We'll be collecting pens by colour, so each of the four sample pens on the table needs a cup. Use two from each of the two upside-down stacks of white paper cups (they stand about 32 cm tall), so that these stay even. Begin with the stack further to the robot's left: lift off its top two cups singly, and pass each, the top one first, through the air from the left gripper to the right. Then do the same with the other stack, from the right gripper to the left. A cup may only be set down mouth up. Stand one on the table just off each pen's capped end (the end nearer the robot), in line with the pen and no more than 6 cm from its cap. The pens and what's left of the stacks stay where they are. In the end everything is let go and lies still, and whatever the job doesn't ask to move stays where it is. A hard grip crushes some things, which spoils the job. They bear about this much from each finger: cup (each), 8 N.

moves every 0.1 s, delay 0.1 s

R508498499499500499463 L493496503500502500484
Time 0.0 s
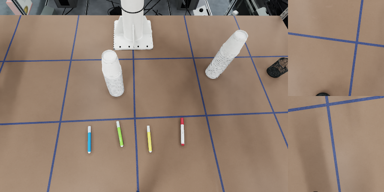C566 R290652345501599513400500509087 L707642353507600497401506484088

R516496498498500498462 L486493506500504500484
R538490497495501495462 L467483513501509501484
R557484496492501492490 L450475520501514501490
R579476495489501489474 L431465528501520502490
R595470495488501487490 L416458534501524502500
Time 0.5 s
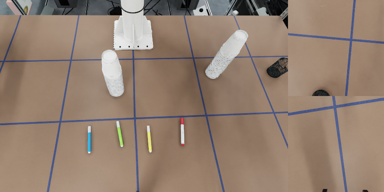C566 R298650344505599509401504510055 L701638355506600497401506490071

R606465495488500485500 L406453538501527502500
R613462495488500485500 L401450541501529503500
R616460495488499484500 L398449544501530503500
R617459495488499484500 L397449546500530503500
R617458495489499484500 L395453547501530503500
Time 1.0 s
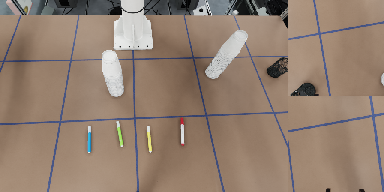C566 R328640342519598497402520509050 L673624365503600497402504518071

R617458495489498484500 L394456547501531502500
R615458496490498484500 L394465546502531501500
R613458496490498483500 L394473545502531501500
R604461498491498484500 L402484540503529500500
R595464499492498485500 L410494536503526500500
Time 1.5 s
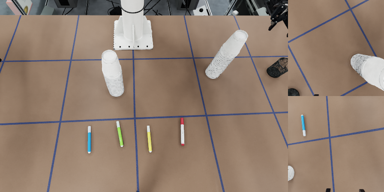C566 R366627341537592486408538504050 L638612380500600498414501551071

R580470499494498487500 L429507529502521500500
R567474500495498488500 L446517522502516500500
R550481500496499491500 L465520514501510500500
R537485500497499493500 L479519509500506500500
R524490500498499496500 L489514505
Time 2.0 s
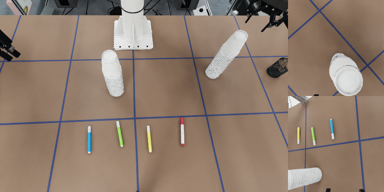C566 R385620341547586482412548501050 L621615386500600500424500565071

R515494500 L494509503
R508496500 L497505501
R505497500 L499502501
R503498501
R502498501
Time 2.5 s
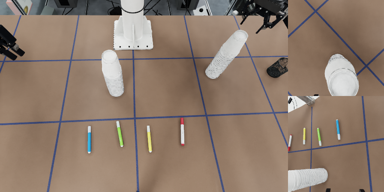C566 R390618341550585481414551500050 L618617387500600500425500567071

R502499500
hold
hold
hold
hold
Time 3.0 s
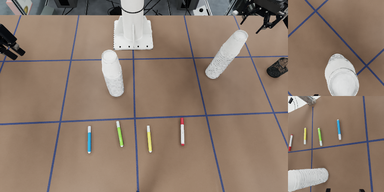C566 R390618341550584481414551499050 L619617387500600500425500567071

hold
L497502499
L494505498
L491512498
L490519497
L491527497
L493533498
L495537499
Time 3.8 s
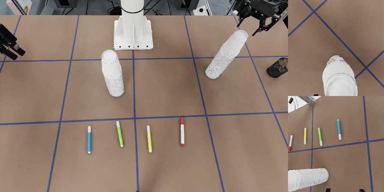C566 R390618341550584481414551499050 L616621386500600499426500567071

L497538499
L499535500
L500531500
L500524500
L500517500
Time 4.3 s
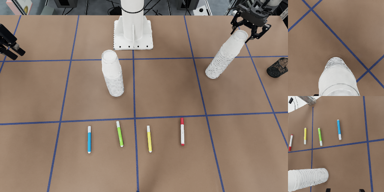C566 R390618341550584481414551499050 L615632386500600499426500567071

L500511500
L501507500
L501504500
L501503500
hold
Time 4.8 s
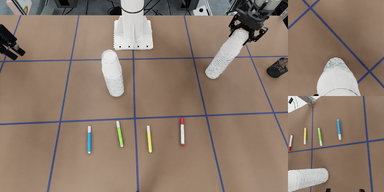C566 R390618341550585481414551499050 L615635386500600499425500567071

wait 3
L500501500
L500502500
L500503500
L500503500
L500503500
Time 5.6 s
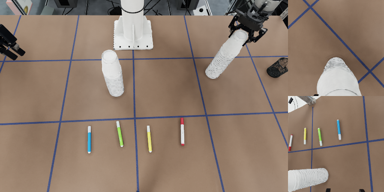C566 R390618341550585481414551499050 L615636386500600500425500567071

L500503500
L500503500
L500503500
L500504500
L500504500
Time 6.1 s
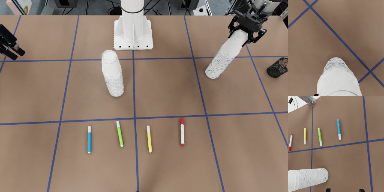C566 R390618341550585481414551499050 L615637386500600500425500567071

L500504500
L500504500
L500504500
L500503500
L500503500
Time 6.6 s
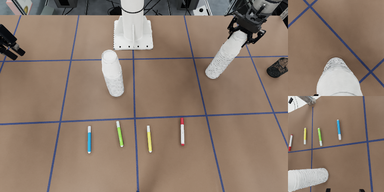C566 R390618341550585481414551499050 L615638386500600500425500567071

L500504500
L500504500
L500500500
L500500500
L500499500
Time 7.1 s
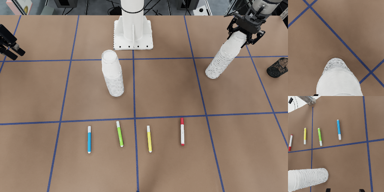C566 R390618341550585481414551499050 L615639386500600499425500567072

L500497500
L500496500
L499495500
L499496500
L498491500
L498487499
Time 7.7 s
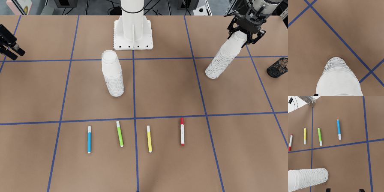C566 R390618341550585481414551499050 L615638386500600500425500566072

L499475499
L499464499
L499449499
L499437500
L499433500
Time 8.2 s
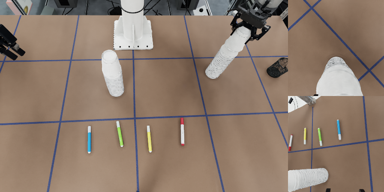C566 R390618341550585481414551499050 L615630386501600500425500566072

L499432501
L499448501
L499465501
L499480501
L499489501
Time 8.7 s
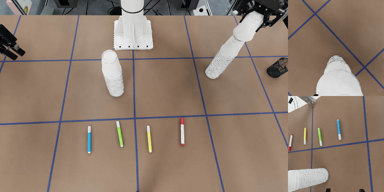C566 R390618341550585481414551499050 L615614386500600500425500566072

L499494500
L499496500
L499498500
hold
hold
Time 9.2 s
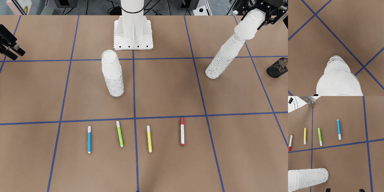C566 R390618341550585481414551499050 L615611386500600500425500567072

hold
hold
R508497500500500498538 L493500496498500502500
R515495500499500497538 L486499493496501504500
R537488500499500493538 L466497484491502509500
R556482500499500490538 L449494476486503514500
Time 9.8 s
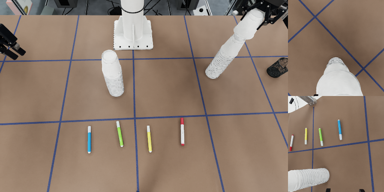C566 R392617341551584481414552499056 L614611385499600498426500567072

R579474500498501485526 L429491467482505519500
R595469500498501482510 L414488461478506524500
R606464501498501479500 L404486456476507527500
R613462501498501477500 L398485453475507530500
R616461501498501475500 L395484452474507533500
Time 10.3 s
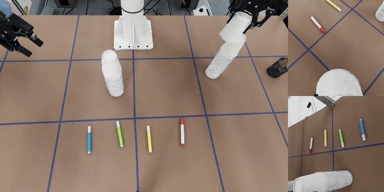C566 R415610341563575479423564499088 L592608374479595479429500571072

R616461501499501474500 L393482452474506535500
R617461501499501473500 L392481453474506538500
R617461502500501472500 L392480454475505540500
R615462502501501472500 L392479455475505542500
R613462502501501473500 L393478456475505545500
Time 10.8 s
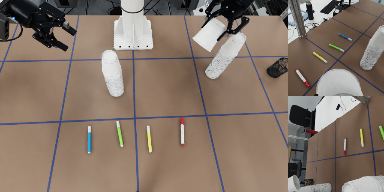C566 R450598341580555477443582498088 L560603359446572457435497576072

R603467501502500475500 L396479458474505547500
R595471500502500478500 L400481459474505548500
R579481498501500483500 L408484463475504548500
R567490496501500488500 L415486466476503547500
R550497495501500493500 L425490471479502544500
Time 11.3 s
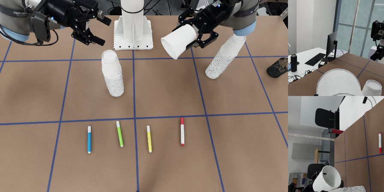C566 R480589342591534477465594500088 L529597345419525447443490582072

R536501495501500496500 L434492475482500540500
R523502496 L445494478486499533500
R514502498 L452495481489499527500
R508502499 L464496484493499519500
R504501499 L473496487496499512500
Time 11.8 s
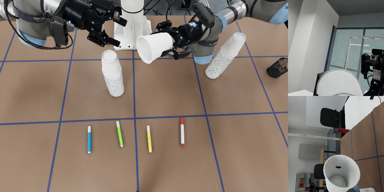C566 R490588341593530478469595501088 L510594337417482447449485585072

R502501500 L482498491498499506500
L489499495499499503500
L494500497
L497501499
L498501499
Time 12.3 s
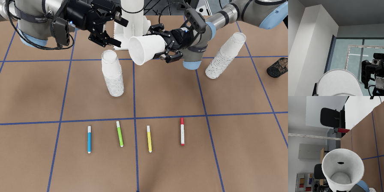C566 R491589341593530478469595501088 L505593335419474447450483585072

L499502499
hold
hold
hold
hold
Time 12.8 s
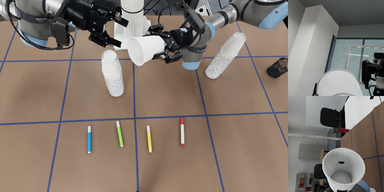C566 R491589341593530478469595501088 L504593334419474447449483585072

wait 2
R505502496
R509505492
R517508488
R525510486
R528511487
R530510489
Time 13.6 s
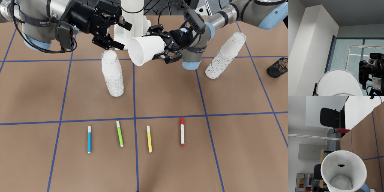C566 R495591338593530478469595501088 L504594334419474447449483585072

R525509492500500500492
R521507494500500500492
R516505493500500500492
R513504492
R511503491
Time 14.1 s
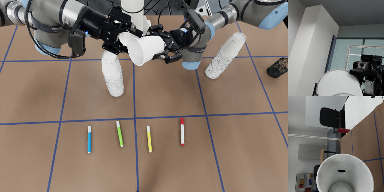C566 R501593336593530478469595501081 L504593334419474447449483585072

R509503491
R508503491
R507502492
R505501493
R503501495
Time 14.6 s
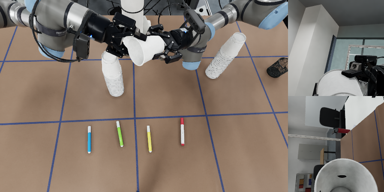C566 R504594334593530478469595501080 L504594334419474447449483585072

R502500497
R501500498
hold
R501500498
R501500497
R501500497
R501500498
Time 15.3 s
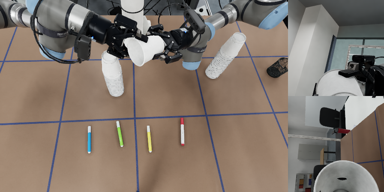C566 R505594333593530478469595501080 L504593334419474447449483585072

hold
hold
hold
hold
L500499500500500500516
L500499500500500500516
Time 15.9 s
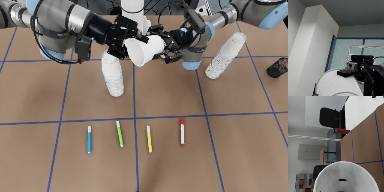C566 R505594332593530478469595501080 L504593334419474447449483585071

L500500500500500500516
L500500500500500500516
L500500500500500500510
hold
hold
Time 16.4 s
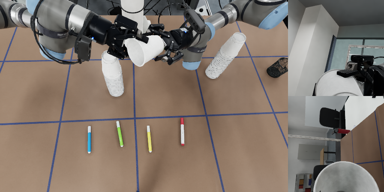C566 R505594332593530478469595501080 L504593334419474447449483585087

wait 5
R493498496 L506502504
R486496492 L513504508
R468502482497501503500 L529507519501501497500
R453509474495502506500 L543510528502502494500
R439533469490505514500 L548506530508503482484
R431553467485507520500 L550502528513504470484
R426571467481508527500 L556500526519503461484
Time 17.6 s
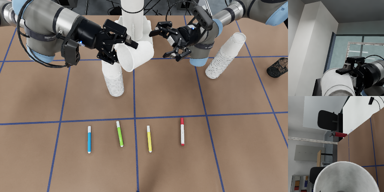C566 R495597326591534475464593498080 L513595340417480447450484585087

R424583467479509531500 L563502526523501455490
R423589469478509534500 L577509532526499453490
R423592471478509536500 L589515537528497452500
R422594473477509538500 L599521543528495453500
R422595475477509540500 L605524547528494455500
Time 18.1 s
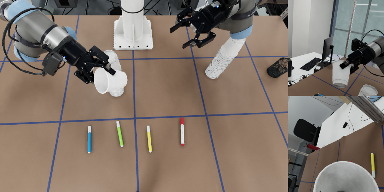C566 R473621316574552457437576484080 L532597348419531450445489582071

R423597479477508542500 L608527550527494457500
R423598481478508544500 L610528552526495459500
R426597485478507544500 L610529553526495462500
R428596488479506545500 L610529553526495464500
R437592491482505541500 L610528554527494466500
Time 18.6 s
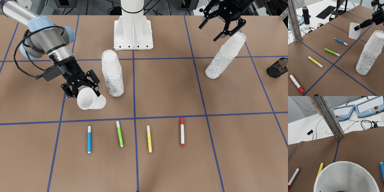C566 R451650309544564437410538476080 L564605362446575461436494577071

R447586493484504536500 L609527554527493467500
R463575496489503525500 L607527553527492469500
R477565498493501516500 L604526553526492470500
R487550499496501509500 L594526548524493473500
R495537500498500505500 L585526544521494475500
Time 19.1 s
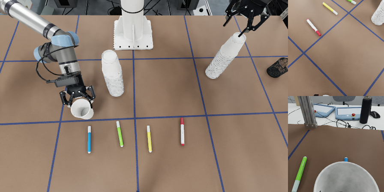C566 R436674306519564426403503477080 L597614378478596482429497570071

R498524500 L567529534517496480500
R499515500 L551531526512497485500
R500508500 L534528516508498490500
R500505500 L520525510505499494500
R500503501 L512518505503500496500
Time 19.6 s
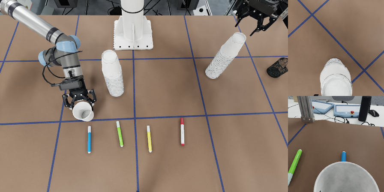C566 R435681306517564425403500477080 L615622388498600498426500567071

L506512503
L503507501
L502504501
L501503501
L501502500
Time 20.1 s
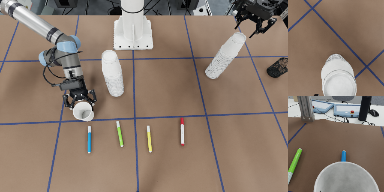C566 R435682307517564425403499477080 L617625389500600500426500567071

hold
hold
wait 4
R500504500 L498501498
R500509500501500501500 L496502496
R500514501 L494507494
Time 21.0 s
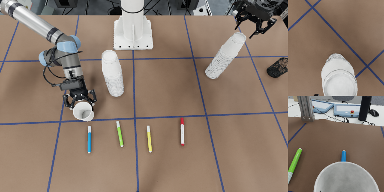C566 R435682307517564425403499477080 L617626389500600500426500567071

R500519501 L493512493
R500519501502500501500 L494518494
R500518501 L495523495
R500516501 L497527497
R500514501 L498528498
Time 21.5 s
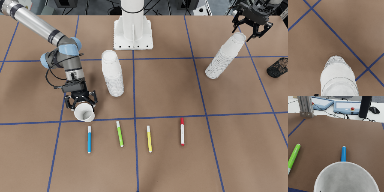C566 R435687307516565426403499477080 L616630387500600500426500567071

R500510501500500501508 L499526499
R500507500500500501508 L500523500
R499502505500500500508 L500518500
R498499509500500500508 L500513500
R496490519 L500508500
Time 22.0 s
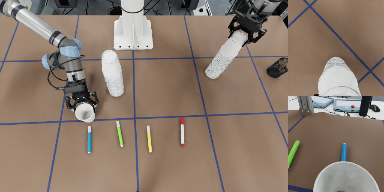C566 R435689307516565426403498477086 L615637386500600500426500567071

R495481527 L500505500
R495473529 L500503501
R495467528
R496469522
R497473516
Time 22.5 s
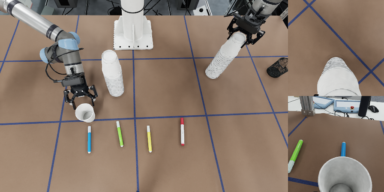C566 R434684314516565426403498477088 L615639386500600500426500567071

R498482510
R499489506
R499494503
R500496502
R500498501
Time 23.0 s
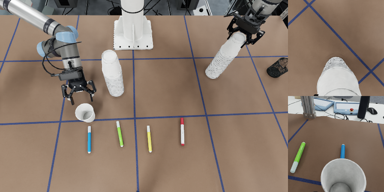C566 R433679317516565426403498477088 L615639387500600500426500567071

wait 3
L500500499
L500501499
L500502499
L500503499
L500504500
L500504500
L500504500
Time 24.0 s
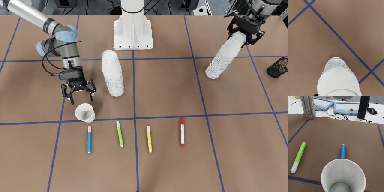C566 R433678317516565426403498477088 L615639386500600500426500567071

L500505500
L501505500
L501505500
L501505501
L501505501
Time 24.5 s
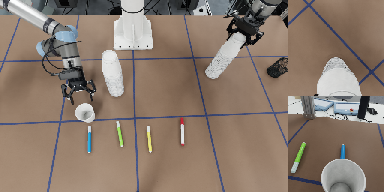C566 R433678317516565426403498477088 L615640386500600500426500567071

L500505501
L500505500
L500505500
L501505500
L501505500
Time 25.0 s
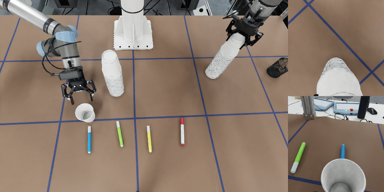C566 R433678317516565426403498477088 L615641386500600500426500567071

L501505501
L500500500
L500500500
hold
hold
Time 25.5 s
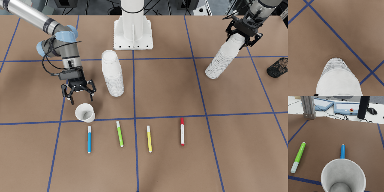C566 R433678317516565426403498477088 L615642386500600500426500567072

L500494500
L499489500
L499477500
L499466500
L500451500
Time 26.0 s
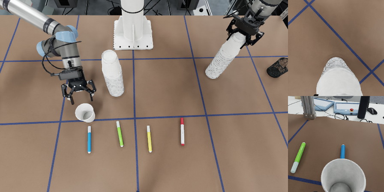C566 R433678317516565426403498477088 L615639386501600500426500567071

L500439500
L500435500
L500434501
L500450501
L500466501
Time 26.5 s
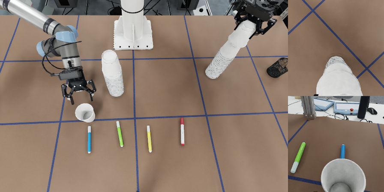C566 R433678317516565426403498477088 L615622386501600500426500567071

L500481501
L500491501
L500496500
hold
hold
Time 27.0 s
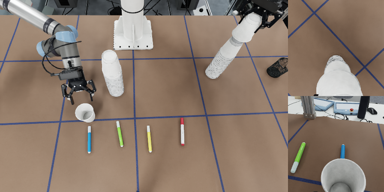C566 R433678317516565426403498477088 L615616386501600500426500567071

hold
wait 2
R501492499501500497500 L493500497498501502500
R503485499503500493500 L486499493496501504500
R509464499507500485500 L467496484490502510500
R513445499510500477500 L450493476486503514500
